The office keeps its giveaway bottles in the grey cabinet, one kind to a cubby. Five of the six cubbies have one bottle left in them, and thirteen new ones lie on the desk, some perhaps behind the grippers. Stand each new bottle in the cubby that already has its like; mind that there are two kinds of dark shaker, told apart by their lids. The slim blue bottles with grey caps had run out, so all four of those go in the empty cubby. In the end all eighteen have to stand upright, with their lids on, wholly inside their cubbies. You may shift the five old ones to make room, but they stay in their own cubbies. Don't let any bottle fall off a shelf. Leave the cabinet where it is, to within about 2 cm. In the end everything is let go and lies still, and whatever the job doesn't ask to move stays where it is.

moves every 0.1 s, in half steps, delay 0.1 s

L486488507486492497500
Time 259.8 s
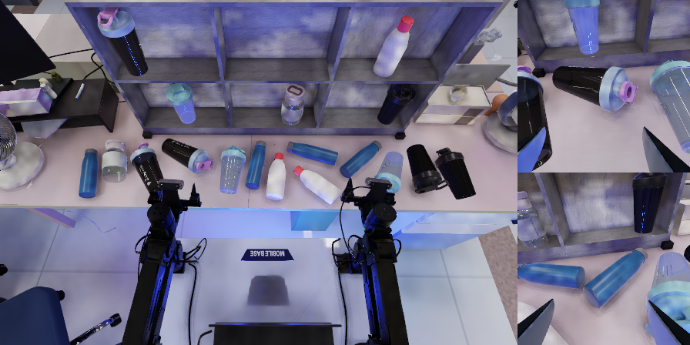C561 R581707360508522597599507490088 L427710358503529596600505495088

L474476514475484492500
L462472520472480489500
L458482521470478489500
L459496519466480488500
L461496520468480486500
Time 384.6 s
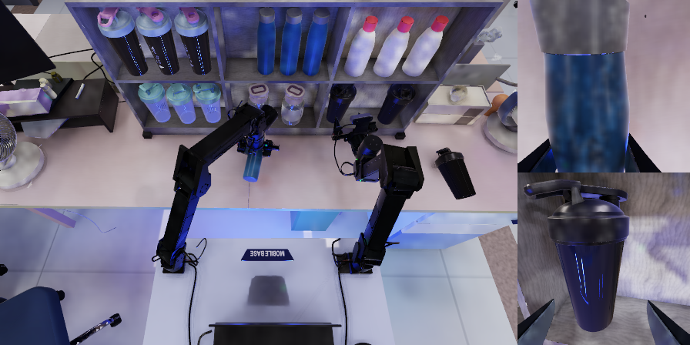C561 R578704426481500598598498519087 L491718391501599512599501483051

R558514456471502493500 L497434520531498497490
R557514458469500493500 L499434520532498495490
R559514458467500492500 L497436522532498495490
R559516458467500492500 L496434524532498495490
R559514460469500493500 L496434524534498496490
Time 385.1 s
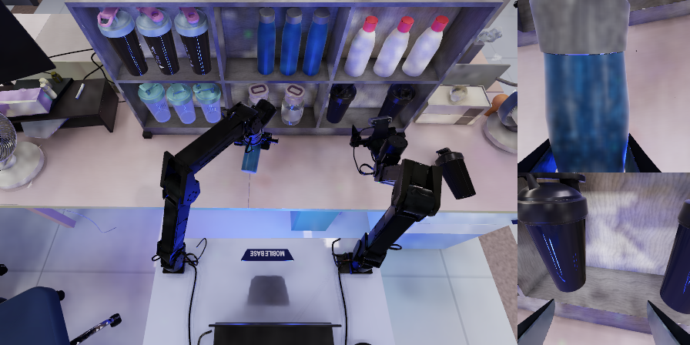C561 R593705416485522596599497516087 L489705394502594534599503484051

R559512460469500493500 L496432524534498496490
R559512460469498493500 L498432524534498496490
R559512458469498493500 L498432526534498496490
R557512458469498493500 L496432526534496496490
R557510458469498493500 L496430526534496496490
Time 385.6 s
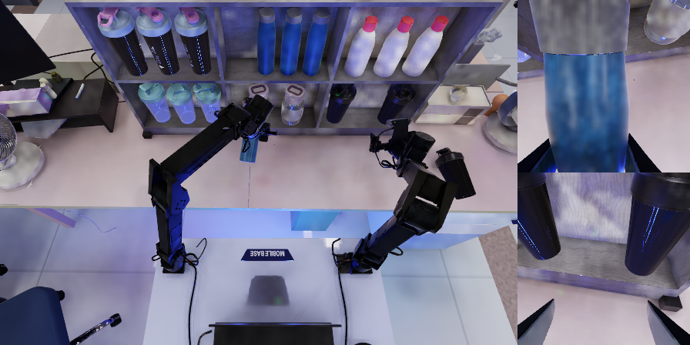C561 R609707408489544589599495514087 L488692399504584554599504486051

R557508458471498493500 L496428526536496496490
R557510458471500493500 L496426526536496496490
R555512457468500495500 L496426526536496494490
R557514458468500497500 L496426526536496494490
R559514456468500495500 L496426526536496494490
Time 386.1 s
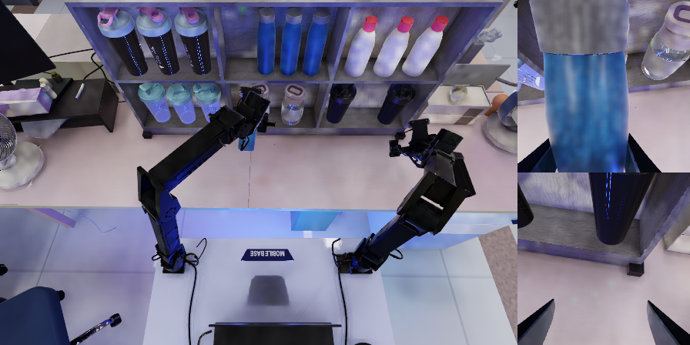C561 R625707399494563577599492514087 L486678403504569572599506490051

R560514454468500495500 L496424528536496494490
R558512454468500495500 L494422527536494494490
R558510456468500495500 L494422525538494495490
R558512456468500495500 L494422525538494495490
R558512454468500497500 L494422525537494492490
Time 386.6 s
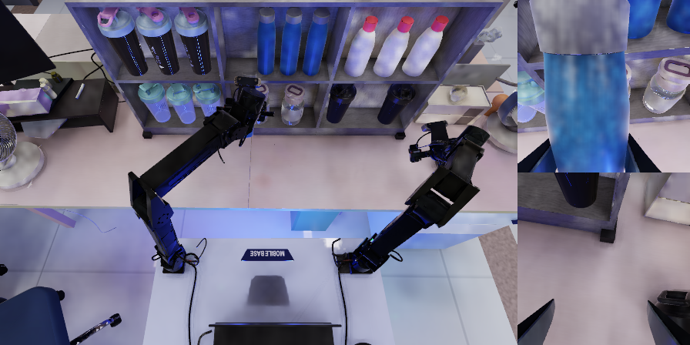C561 R641708391500579562598489514087 L485665408502550587600506494051

R558510454468502497500 L492420525537494492490
R556508454468502497500 L493420523537494492490
R556508455470500497500 L491418522539492493490
R556508454470500497500 L491418522539492493490
R556510454470500497500 L489418522537494492490
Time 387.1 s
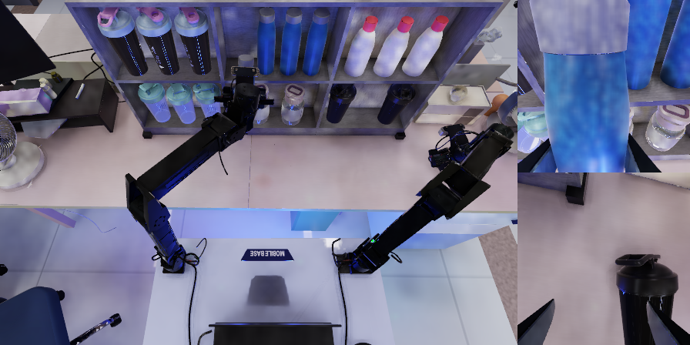C561 R658709382506590542598487514087 L484652413500528596600505499051

R528506468480500499500 L492440515526496494490
R524506469484500500500 L493446513522496493490
R527502471484500500500 L495448511522498493490
R533504473484500500500 L495448513522498493490
R516506477487500503500 L498460510516498493490
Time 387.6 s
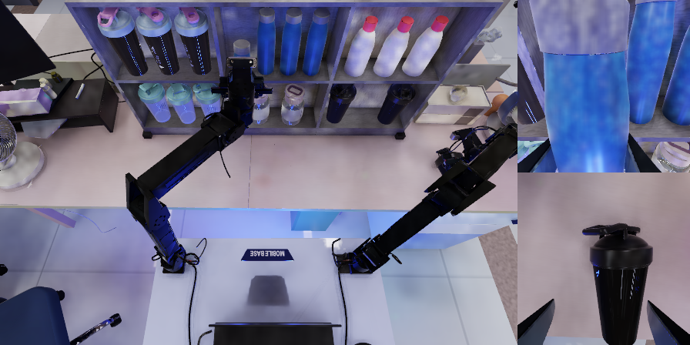C561 R668710376510595529598485515087 L482642417497511599600502502051

R508504481491498504500 L500466508514498495490
R510502484491498502500 L500466508512498494490
R512502482491500502500 L498462508514500495490
R508504481493500503500 L497464505512500494490
R506502485495500503500 L499466504512500494490
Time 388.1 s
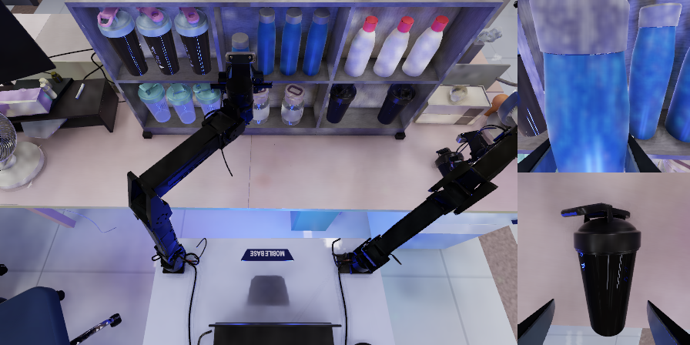C561 R673710373511597523598485515087 L481638419496506600600502504051

R506502485495500503500 L501468504510500494490
R505502487493500503500 L501468504510500494490
R505502487493498503500 L499470504509500496490
R500502490495498503500 L499474504509500496490
R496502491 L500478502507500496490
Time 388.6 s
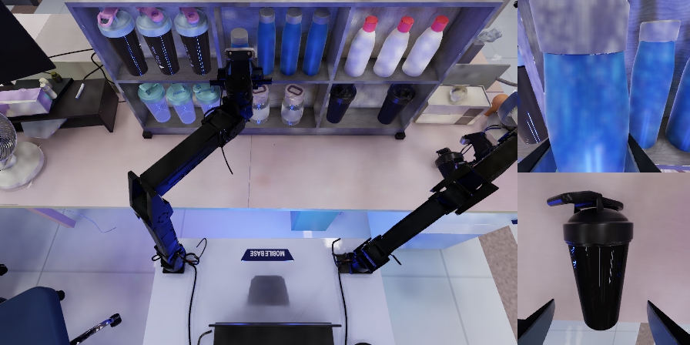C561 R676710371512597521598485515087 L481635419495503600600501505051

R493502494 L500480500507502496490
R491502494 L500480500507502496490
R491502494 L500482500507502496490
R493502496 L502482499507502496490
R497500497 L502486499505502495490
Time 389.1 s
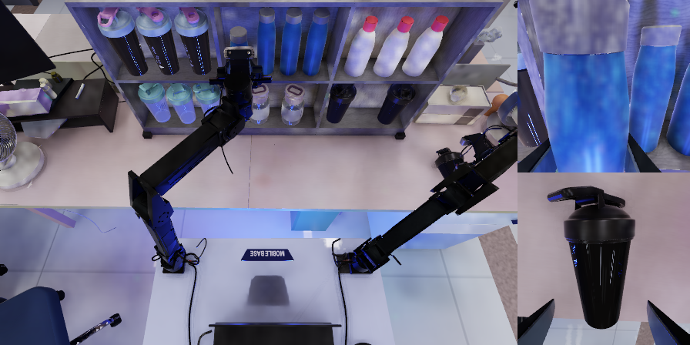C561 R676711370511597520598486516087 L481634420495501600600501505051

L502492499
L502494499
L500496500
L500496500
hold
R501514504 L499498520
R504530507500498500500 L501500541498500500490
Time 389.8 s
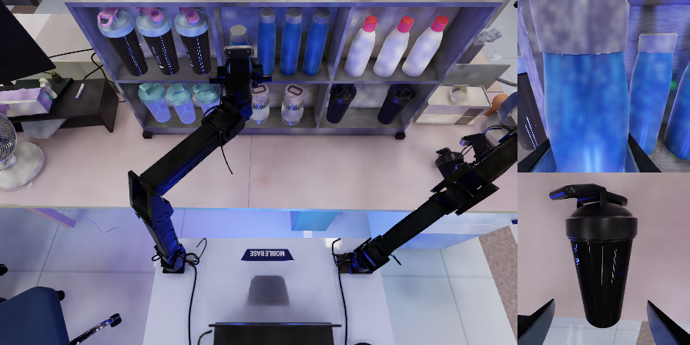C561 R676711370510598519598487516087 L481632420496500600600499504051

R508540510 L501506558
R509544514502496499500 L502516560495500503490
R507546514 L505514559
R507542514 L502508554
R505528514 L502508535
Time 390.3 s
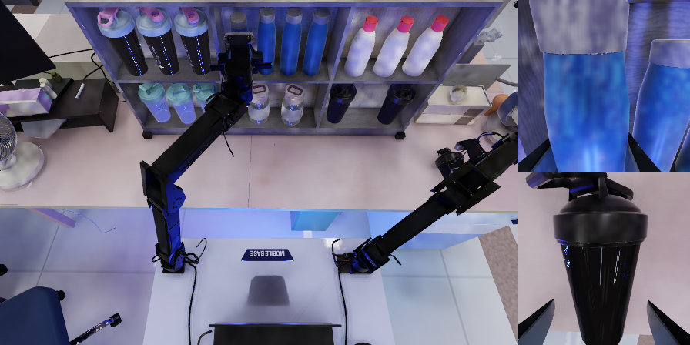C561 R677720371510598519598487517087 L481632433495499600600499505051

R505526514 L501510529
R504528511 L501512529
R502530511 L501514529
R502520509 L499514520
R503516507 L501514515
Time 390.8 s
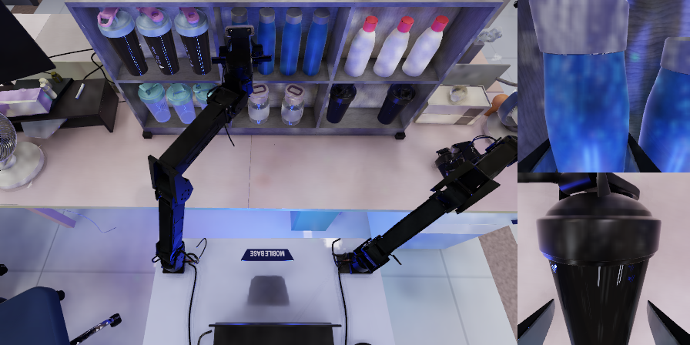C561 R678726372510598520597486518087 L481633439495500600600499505051

R503518507 L501512513
R502520509 L501514515
R502520509 L500516516
R500520508 L500514516
R501516506 L499512512
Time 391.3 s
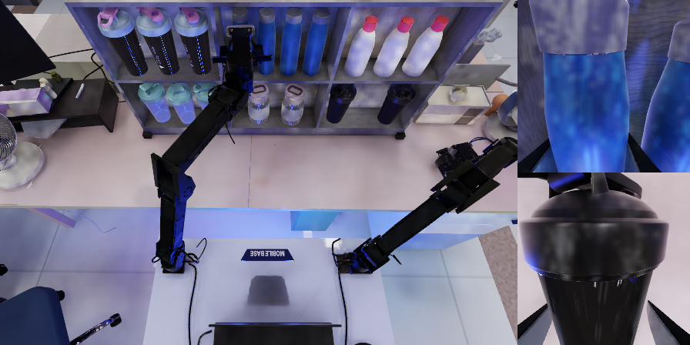C561 R678729373510597520597486518087 L481635442496500600600499504051

R501512504 L500508508
R499508504 L499504504
R499506504 L499504504
R499504504 L499504504
R499504504 L499506504
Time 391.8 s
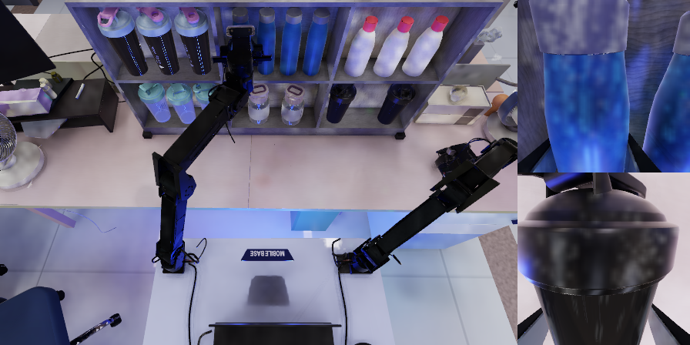C561 R678730374510597520597486518087 L481635443496500600600499504051

R499504504 L500504502
R499502504
hold
hold
hold
R500500500500500500460 L500502500500500502514
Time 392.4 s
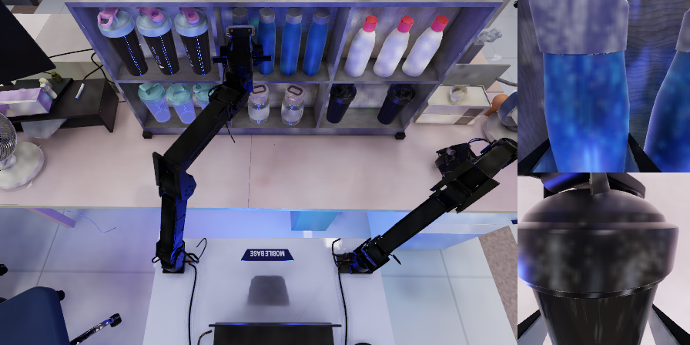C561 R678730374510597520597486518087 L481636443496501600600499504051

R500500500500500500460 L500502500500500502511
R502500500500500500460 L500502500500500500509
R502500500500500500460 L500504500
R500500500500500500460 L500506500
L502506500
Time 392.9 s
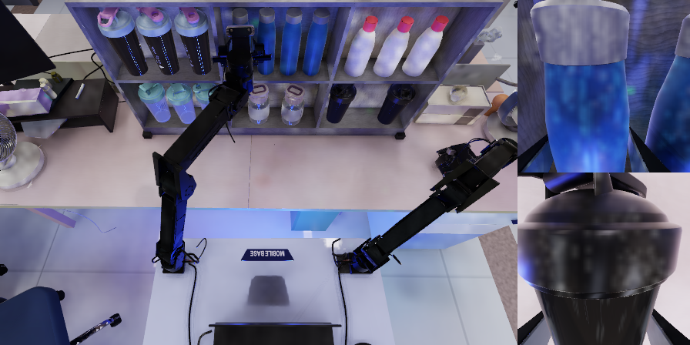C561 R678731374510597520597486518079 L481635443496500600600499504061

R500480498 L501506488
R499462496 L502504474
R485444503508500502490 L500498463
R471438508518500502490 L500484457
R452440520530500503490 L498486456
R446446530539502501490 L498490456
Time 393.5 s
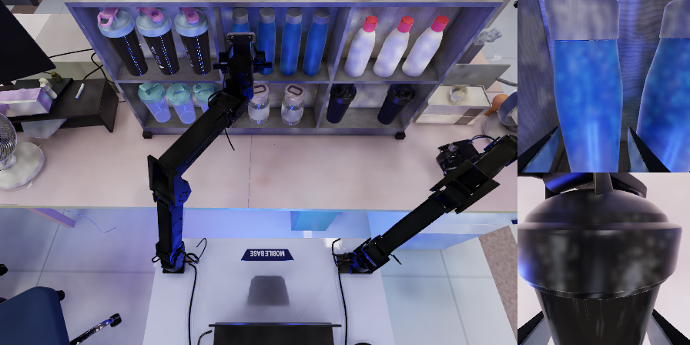C561 R674724374508596525598488517079 L482637437496501600600499504061

R442458538543502502490 L499490452
R441460542543502502490 L498488448
R441462544543500502490 L498484446
R441462544543502500490 L498484448
R441464544545502500490 L495484450
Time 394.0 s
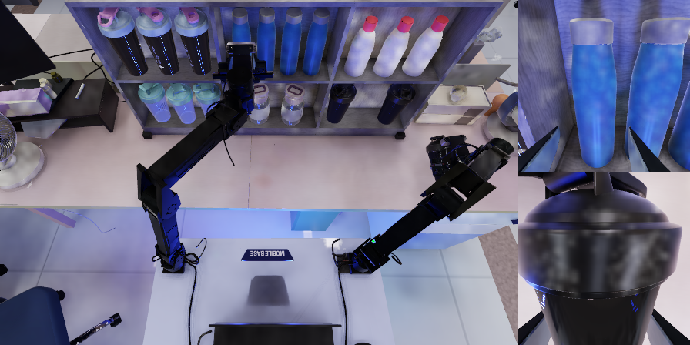C561 R659718381505586551599488511079 L482636425496501600600499504061

R441462544545502502490 L495486452
R441462544545500502490 L496486456
R441460544543500500490 L497488460
R441462544543500500490 L498492467
R441460544545502502490 L499494469
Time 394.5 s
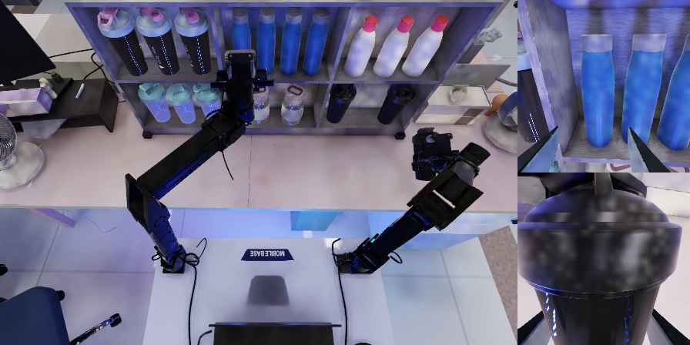C561 R644715388504568573599489505079 L482633415496500600600499504061

R443460542543502502490 L497494477
R443458540543502502490 L496494483
R446456539543502500490 L496496491
R448458537541502499490 L497498495
R450456538541502499490
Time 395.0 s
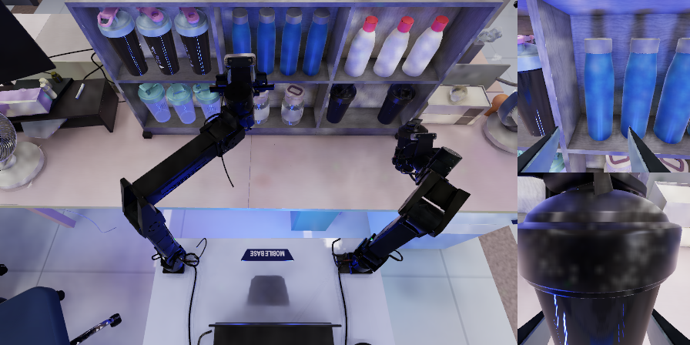C561 R628712396503546589600493500079 L482632411496500600600499504061

R453456534539504499490
R453458534539504499490
R451462532539504499490
R450462531539506499490
R450458531541506499490
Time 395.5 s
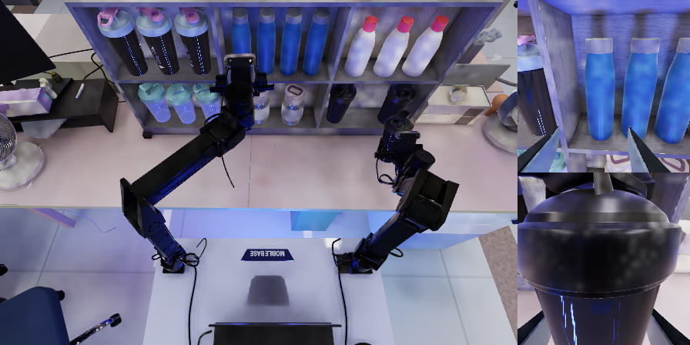C561 R615708404503524597600495499079 L482632411495500600600499505061

R454458530541506501490
R461460526535506500490
R469462519531506501490
R486466509523506499490
R490472506517506498490
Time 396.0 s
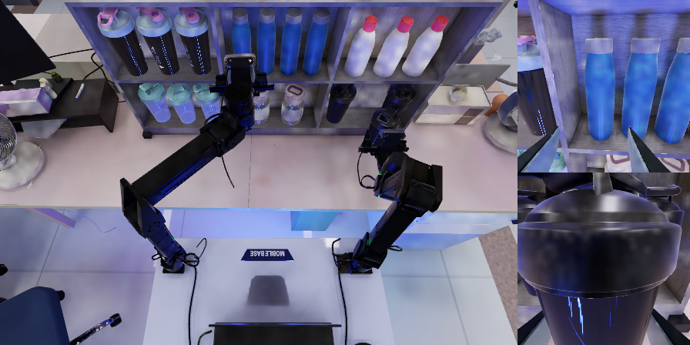C561 R603705410503503600600498497079 L482632411495500600600499505061

R490474508515506497490
R488476509515504499490
R490474508515504499490
R492472506515506499490
R492474506515506499490
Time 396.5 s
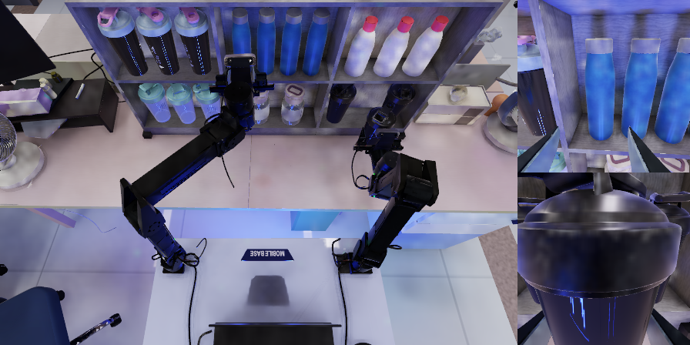C561 R599704412504498600600499496079 L482632411495500600600499505061

R492474506515504499490
R494474507513504499490
R499474504511504498490
R506476501511504498490
R508478500509504498490
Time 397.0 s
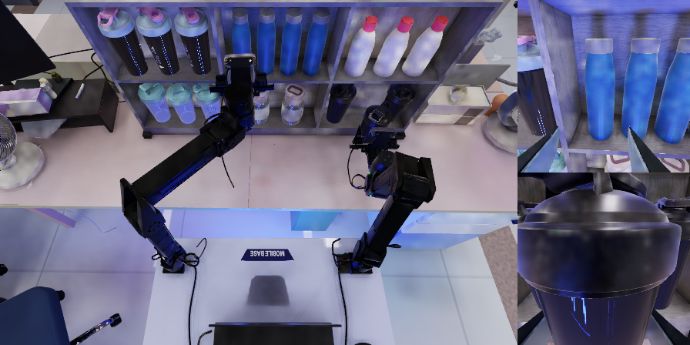C561 R596703413504495600600500496079 L482632411495500600600499505061

R506478499509504498490
R506478499509504498490
R508478500509504498490
R506482499507504497490
R502488499
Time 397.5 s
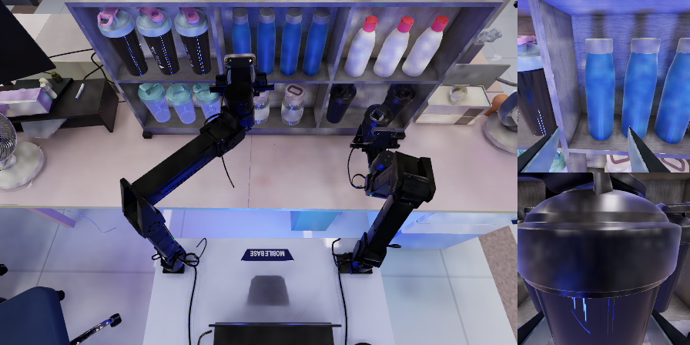C561 R597701413505493600600499495079 L482632411495500600600499505061

R502494499
R500496498
hold
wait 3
R501498523
R499496547500500502490
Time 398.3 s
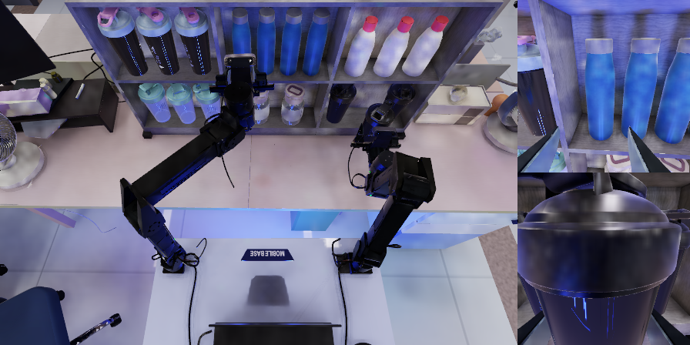C561 R597700414506491599600499494079 L482632411495500600600499505061

R498502561
R498514561493498503490
R500514562493500503490
R500512562
R498510561
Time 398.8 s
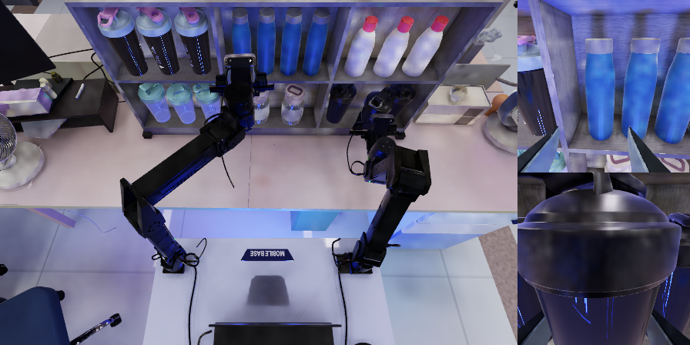C561 R598698427506491599600499494079 L482632411495500600600499505061

R499510557
R499510539
R499512533
R499512531
R497512530
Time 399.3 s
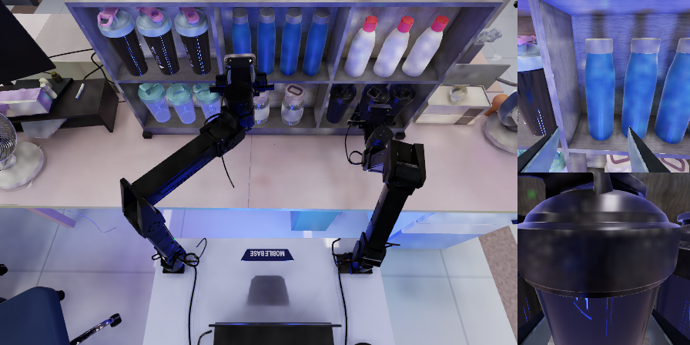C561 R598699437507491599600499493079 L482632411495500600600499505061

R497512520
R498514518
R498514516
R498516516
R496516516
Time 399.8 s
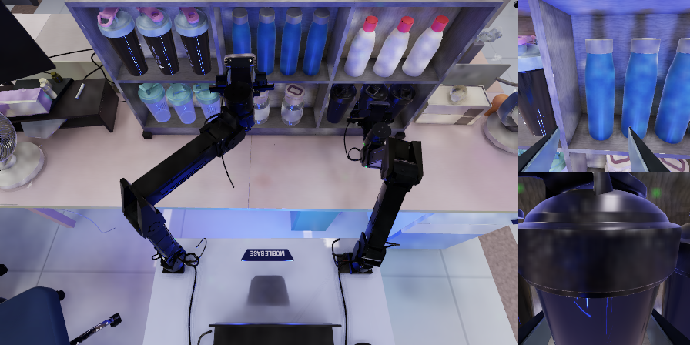C561 R598700441507492599600499493079 L482632411495500600600499505061

R496516518
R497514514
R498510510
R499506506
R499506504
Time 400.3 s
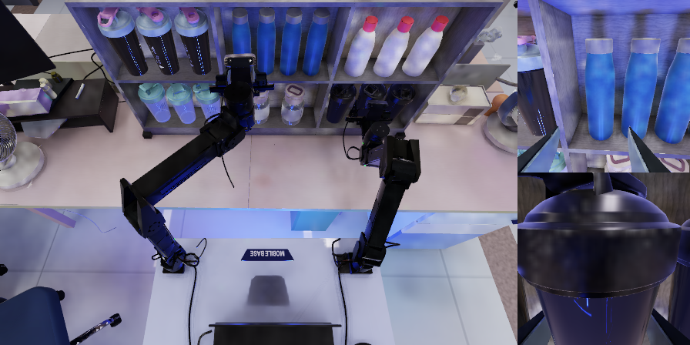C561 R598702444507492599600499493079 L482632411495500600600499505061

R497506503
R497506503
R500506502
R500502502
hold
hold
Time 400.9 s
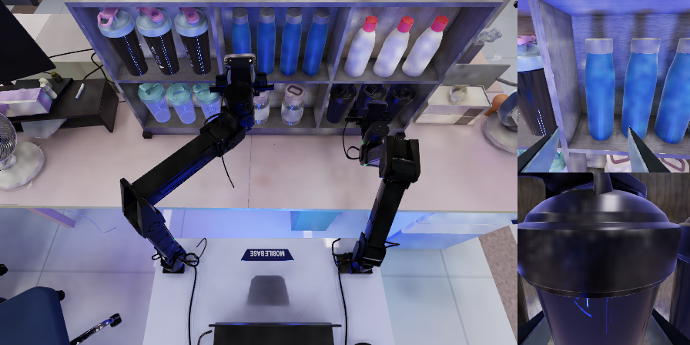C561 R598703444507493600600499493079 L482632411495500600600499505061

hold
hold
R500500500502498500514
R498500500502498500510
R500500500502500500509
R500506498
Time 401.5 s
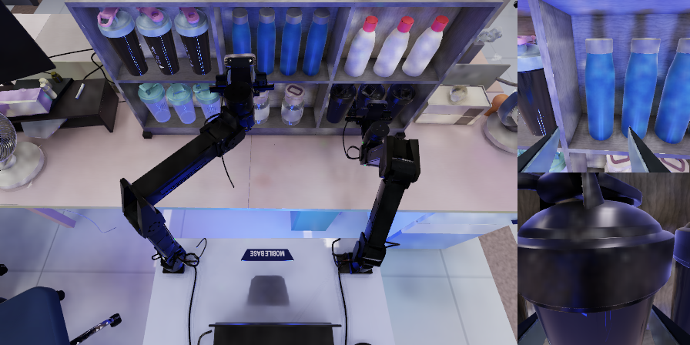C561 R597702444506491599600499494086 L482632411495500600600499505061

R500510498
R500508500
R500508500
R499510479
R497512458
R498500448
R498484448507500497500
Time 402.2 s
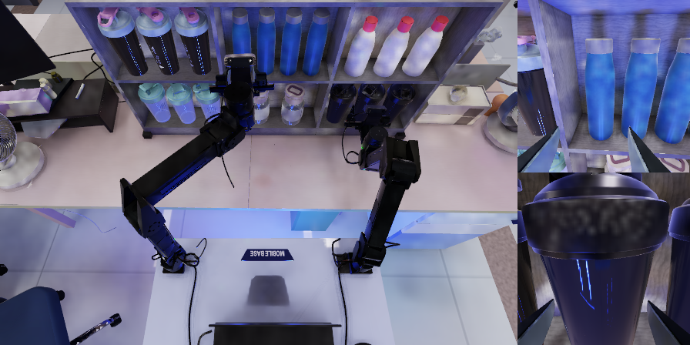C561 R597706439506495600600500494087 L482632411495500600600499505061

R497486442
R495490435
R494484437
R496478446
R496480456
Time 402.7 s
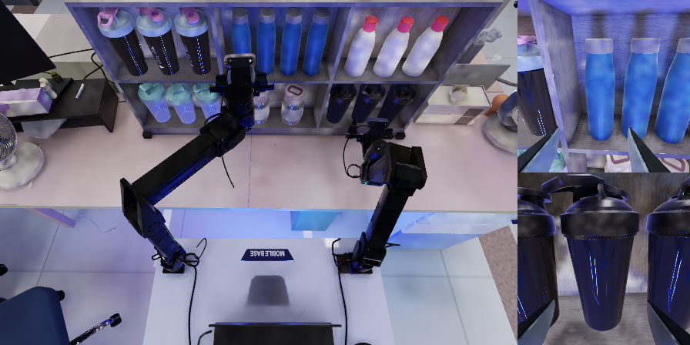C561 R596705425507493600600500493087 L482632411495500600600499505061

R498484475
R498486481
R497484479
R497484479
R498484483
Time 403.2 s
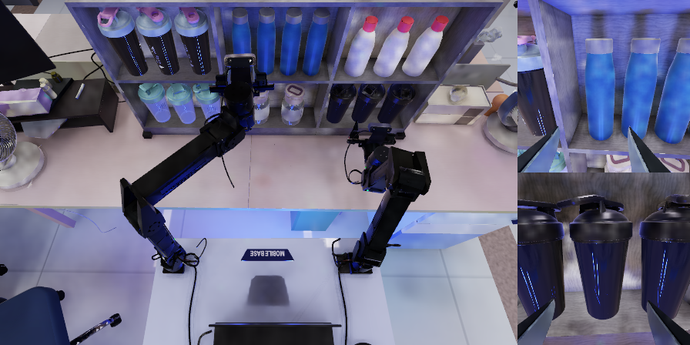C561 R596703419507493600600499493087 L482632411495500600600499505061

R498488483
R498488483
R497488485
R499488487
R500490492
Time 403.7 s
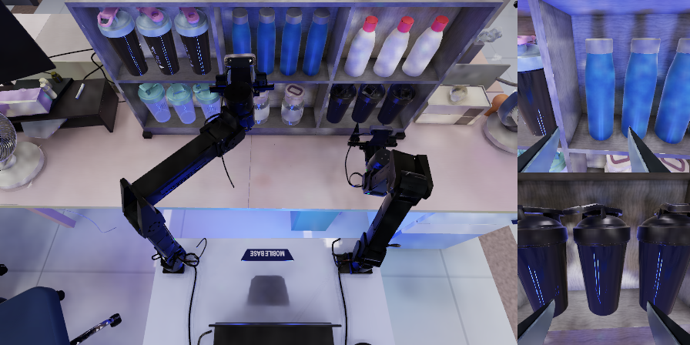C561 R595702415507492599600499493087 L482632411495500600600499505061

R499492496
R499492498
R499492498
R498492500
R498494500
R500496500
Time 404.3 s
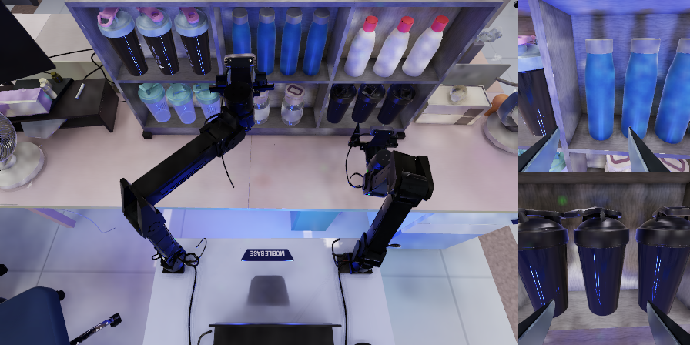C561 R596701414506492599600499493087 L482632411495500600600499505061

R500496500
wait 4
R527510498496502501500
R554522498494506501500
R571530502489510502500
R569538504487508501500
R568538510489506502500
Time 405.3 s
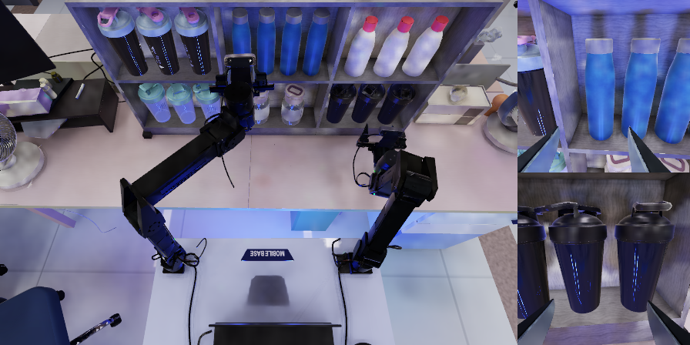C561 R606703414511494599599499489087 L482632411495500600600499505061

R567538514489506502500
R559532530489506502500
R552528543492506500500
R535522553494504501500
R519518558494502501500
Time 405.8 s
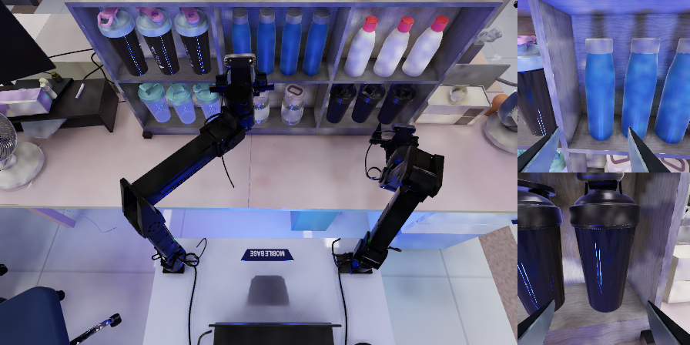C561 R620708421516498599599499484087 L482632411495500600600499505061

R511512558
R508514555
R507514530
R506512526
R507510530
